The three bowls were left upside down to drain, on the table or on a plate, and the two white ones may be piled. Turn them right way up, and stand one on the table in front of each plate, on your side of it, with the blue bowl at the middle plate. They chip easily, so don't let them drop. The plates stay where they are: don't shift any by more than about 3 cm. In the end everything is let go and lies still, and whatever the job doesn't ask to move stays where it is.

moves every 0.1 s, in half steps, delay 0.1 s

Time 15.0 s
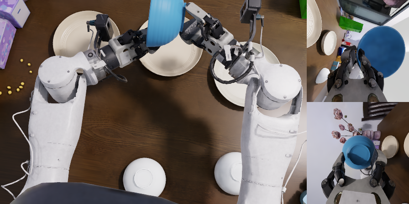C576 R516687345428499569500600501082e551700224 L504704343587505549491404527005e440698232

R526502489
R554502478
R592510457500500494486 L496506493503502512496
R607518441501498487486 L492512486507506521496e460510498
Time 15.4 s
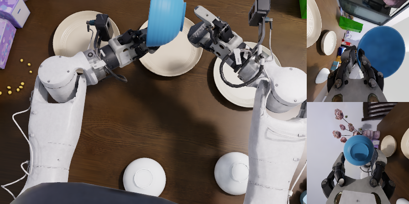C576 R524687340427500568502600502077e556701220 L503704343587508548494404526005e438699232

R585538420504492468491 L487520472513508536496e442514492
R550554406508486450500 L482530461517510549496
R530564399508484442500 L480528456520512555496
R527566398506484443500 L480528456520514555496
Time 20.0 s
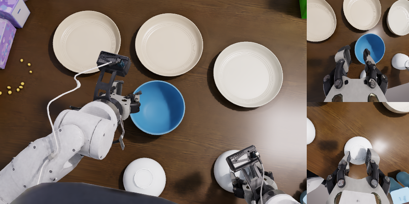C576 R555744264476582553590499543046e586680154 L485725311528580554595486472036e405698233

R500504494
R500504494
R501504496
R501504496
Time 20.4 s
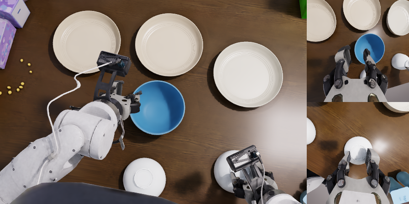C576 R555744264476582552590499543046e586680154 L485725311528580554595486472036e405698233

R499504496
R499504496
R499504496
R499504496
R499504496
R499504496
R499504496
R499504496
R499504496
R500478500 L502496506497498490500
R499452504 L503490512493496481500
R496420517504502501490 L502482522488492468500
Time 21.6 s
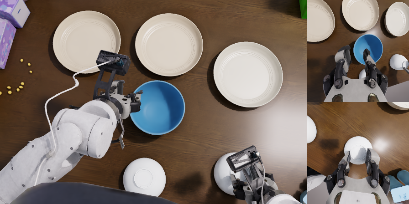C576 R555742262475584549590501543046e587680155 L486724312533579552594479473036e406698231

R494404524507502504490 L502476531485490456500
R476412558504506524490 L499476535481488451500
R463428590500512541490 L497478536481486449500
R455430615500516549490 L497476538481486449500
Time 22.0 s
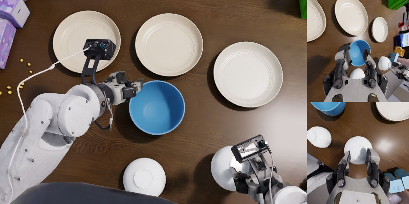C576 R550727270464580548591518538046e587684163 L489717318556569546582445484036e410701227

R449430623500518554490 L497478538481486449500
R446428626501520558490 L497476538480486447500
R445428624499520558490 L499478535478486448500
R447430621497518559490 L499478537479488450500
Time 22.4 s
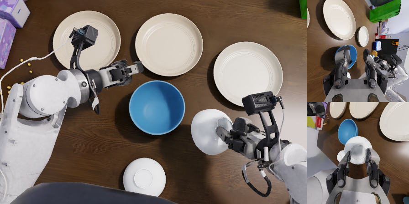C576 R539716292442563552580555524046e582695184 L490711324575550542555417500036e419702224

R445430622499518558490 L501476537480488447500
R447430621497520559490 L500474539480488447500
R444428620497520561490 L500474539480488447500
R446428619497520561490 L501474537481488451500
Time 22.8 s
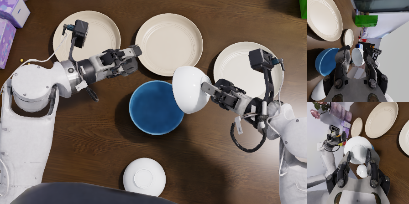C576 R527705315427537558553584512046e570701203 L491705331587524543520403515036e428702225

R445430615495518559490 L503476534482488453500
R447430613496518557490 L501482527486490462500
R450432610496518557490 L499488521489494472500
R463444588497516546490 L497496513494496485500
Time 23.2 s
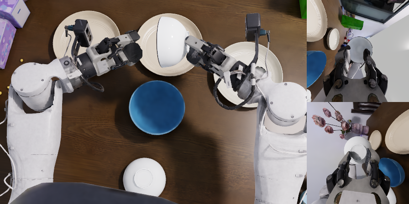C576 R516693337425509566515599503046e555702217 L492700337588505547492404526036e434701226

R474456567498512533490 L498500507e484502502
R491472537500506516490 Le479504499
R502482516502504506490 L501508496
R508486506 L501506498
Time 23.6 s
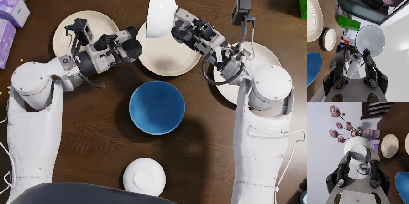C576 R512690345427500569501600500046e547701224 L492700338588503548489404526036e434701227

R505488505 L499504498
R505488505
R505488505
R503490503
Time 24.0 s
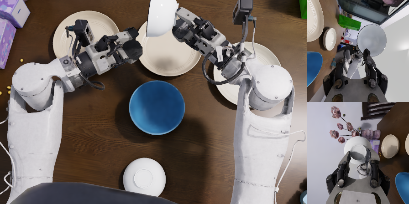C576 R512689345428500569500600501046e547701224 L491700337588503548489404527036e434701227

R502494501
R502496501
hold
hold
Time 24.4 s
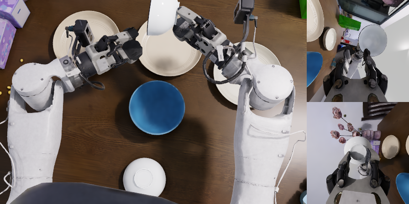C576 R512688345428499570500600501046e547700224 L491700337588503548489404527036e434701227

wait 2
L517498510
L534498520
L546496525501502502500
L546494527
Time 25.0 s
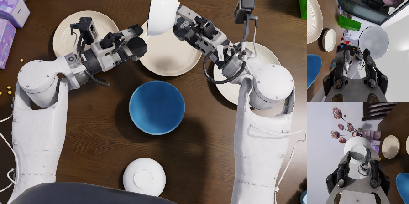C576 R512688345428499570500600501046e547700224 L496701340588504548490404527036e435700230

L546492527
L546494525498500501500e500490531
L529496515498500501464e493494520
L511502503501502502464
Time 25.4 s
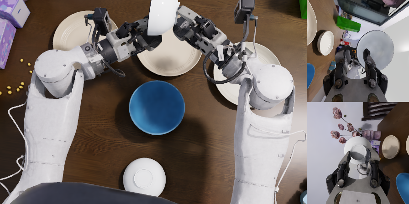C576 R512688345428499570500600501046e547700224 L504699345588504548490404527023e437698235

L501502502501500502477
L500500500
L500502500500500500495
L500502500500500500495
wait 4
R500500500500500500523
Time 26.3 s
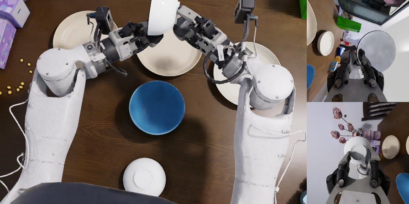C576 R512688345428499570500600501046e547700224 L504699345588505548491404527005e436698235

R500500500500500500523
R500500500500500500519
L500496500
L500496500
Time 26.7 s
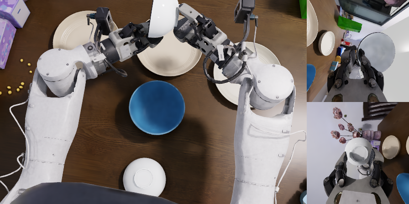C576 R512688345428499570500600502067e548701224 L504700345588505548491404527004e436698235

L500496500
hold
R524502490
R548502479
R576512460496502501468 L481506492501500512496
R588518442491502504468 L463516485504502522496
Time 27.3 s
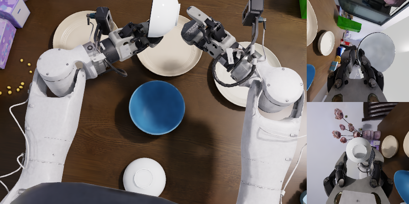C576 R521687341428499570499600501057e549702220 L503700345588508548494404527004e434699234

R541544425479506516480 L435526473508502537496
R485564419469510525500 L418536463509500551496
R456566427471506524500 L406538456513500557496
R467548445480506518500 L405538452511502557496
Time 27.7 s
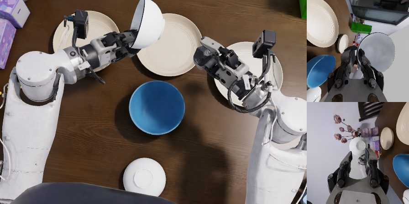C576 R522697327432502573486598484036e547706207 L487707338581533549525406521004e422701230

R484524471490504509500 L403540453511502559496
R493510489 L404538455511502559496
L404540455511502559496
L403540453511502559496
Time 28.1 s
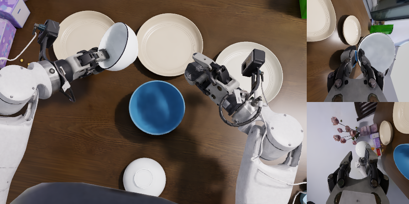C576 R520700323433502574482596480036e543708201 L466716330561560552563424514004e403699223

L403540453509504560496
L403542453509504560496
L401542453511502559496
L403542451509502558496
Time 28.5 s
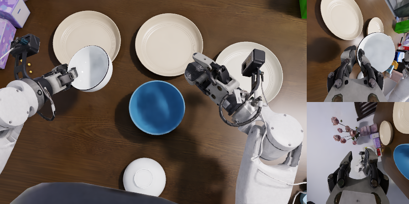C576 R520700323433502574482596480036e543708201 L445724321532576557589456509004e387693217

L416550456507502552496
L426558463508502546496e472480462
L460578473503502526496e506504459
L486590485498500509496
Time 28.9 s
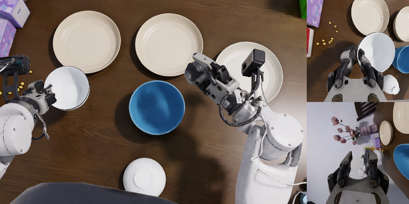C576 R520700323433502574482596480036e543708201 L430735315508579561599485506004e380689211

L496578493
L497556497
L498536499
L498528499
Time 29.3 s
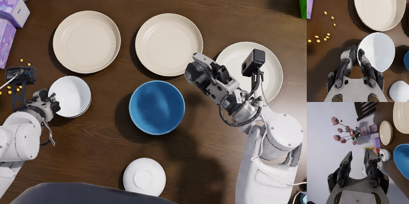C576 R520700323433502574482596480036e543708201 L430747314508579560599485507004e383691207

L499516498
L500508500
L500502500502500499532
L500502500502500499532
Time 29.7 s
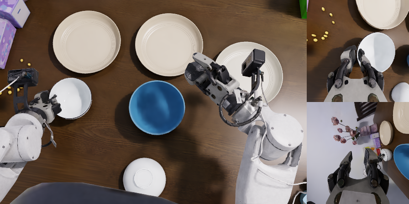C576 R520700323433502574482596480036e543708201 L430748314508579560599485507011e383692207

L498502499500500500524
L498502501500500500507
hold
hold
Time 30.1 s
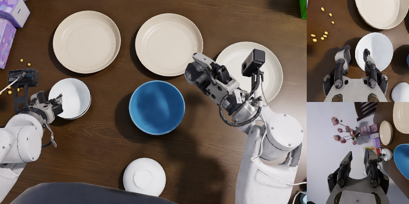C576 R520700323433502574482596480036e543708201 L430749314508579561599485507036e383691207

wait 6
L499470498
L499442496
L506402492502506501532
L512380484502510501532
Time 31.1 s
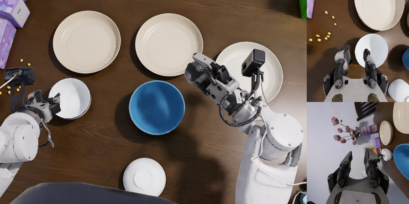C576 R520700323433502574482596480036e543708201 L430739312509580559599485506047e380689207

L547408459505530505520
L579448436506550507505e476478488
L595482413500558508500e481482484
L593488414500558506500
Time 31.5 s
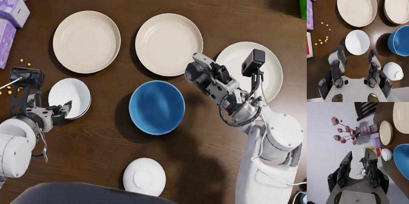C576 R520700323433502574482596480036e543708201 L443726301522579557597489477068e374684208

L593500414502560506500
L593510414502560508500
L593520412500558508500
L594520416502558508500
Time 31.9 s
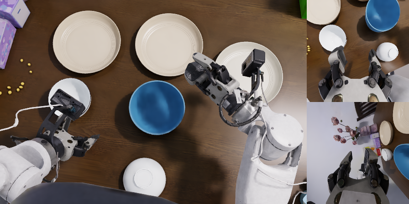C576 R520700323433502574482596480036e543708201 L462727284540580544579495439068e372682210

L594522416502560506500
L596522415502560506500
L589522421502556508500
L588520424502554506500
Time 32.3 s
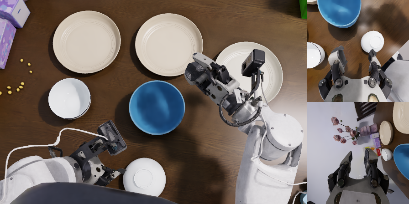C576 R520700323433502574482596480036e543708201 L481732267551582526546499411068e376686216

L569516441501542504500
L551512456501530504500
L526506479501516502500
L509502494
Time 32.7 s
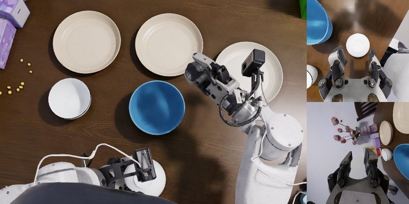C576 R520700323433502574482596480036e543708201 L492734257554583514525500403068e382690221

hold
hold
hold
L505520503
L509538504
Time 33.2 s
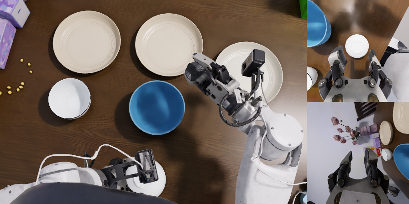C576 R520700323433502574482596480036e543708201 L492736258554583514525501403068e383691221

L511544503501498502500
L511540503
L510532499
L506526498
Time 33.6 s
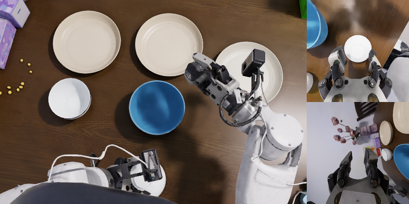C576 R520700323433502574482596480036e543708201 L494744259553583515526501403068e385692221

L506514498500500500460
L503506497500500500460
L501500498500500500460
L497504497498500501460
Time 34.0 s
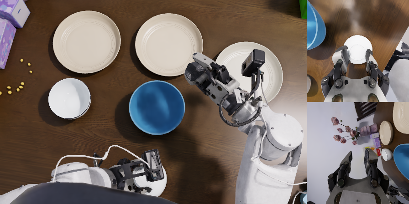C576 R520700323433502574482596480036e543708201 L495745259554583516526501403049e386693221

L497500497498500501460
L497498497501500502460
hold
L499500498498500501460
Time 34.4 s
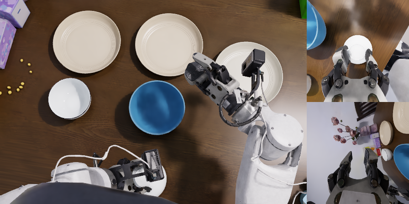C576 R520700323433502574482596480036e543708201 L495744259553583516526502403047e386693221

L499500498498500501460
L499500498500500500460
hold
hold
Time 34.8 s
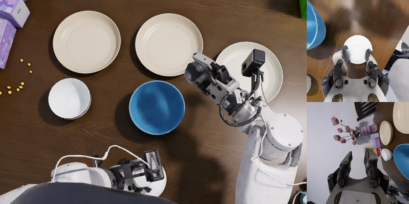C576 R520700323433502574482596480036e543708201 L495744259553583516526501403047e386693221

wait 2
L502476499
L502454501
L508422508
L509406512
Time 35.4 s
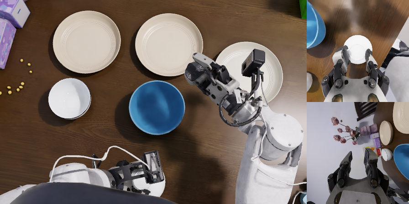C576 R520700323433502574482596480036e543708201 L494738258552585514526500403047e387693222

L510400516503498495490
L509402520500496494490
L508422556489486480490
L508440585479478466490e483482529
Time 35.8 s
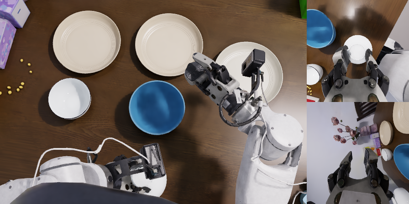C576 R520700323433502574482596480036e543708201 L496721260557582510528493404047e388693226

L497456615474468463490e479482524
L492460622470466464490
L494458621467466461490
L496456621467468461490
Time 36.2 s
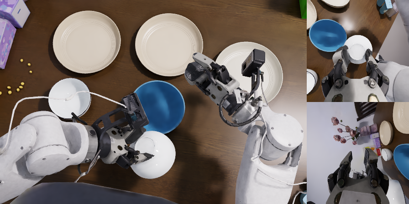C576 R520700323433502574482596480036e543708201 L496713281575566507541461418047e388692229

L498456618467468461490
L498456620467466459490
L497456616467466459490
L495456617467468459490
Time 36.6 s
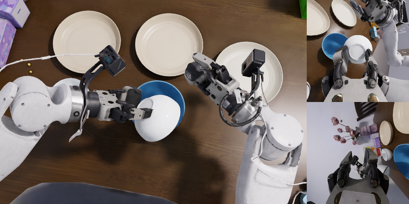C576 R520700323433502574482596480036e543708201 L496705302589544510542430442047e395695232

L497456616467468459490
L497454616467466459490
R482500519 L497452615467468459490
R463500541 L496454613465468460490
